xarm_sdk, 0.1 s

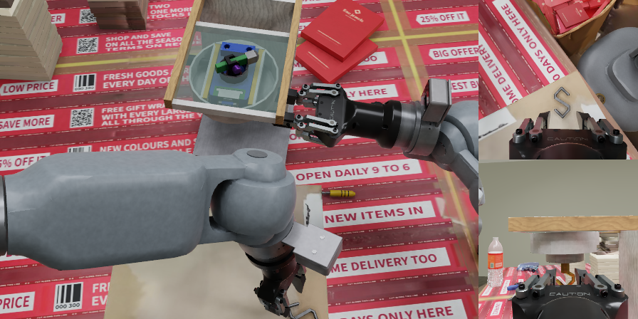R 568 -56 243, 26 96 6, 97 -26 0, 30. L 338 -81 47, -15 -21 -97, -81 59 0, 42. Camera 126 24 840, 51 -6 -86, -11 -99 0
right.set_servo_cartesian([567.9, -55.8, 243.2, -0.3, -86.7, -104.8])
right.set_gripper_position(254)
left.set_servo_cartesian([338.4, -80.9, 46.6, -179.8, -14.9, -125.9])
left.set_gripper_position(353)

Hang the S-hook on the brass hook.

right.set_servo_cartesian([567.9, -55.8, 243.4, 0.3, -86.6, -105.3])
left.set_servo_cartesian([338.7, -79.0, 44.6, -180.0, -14.6, -125.8])
left.set_gripper_position(361)
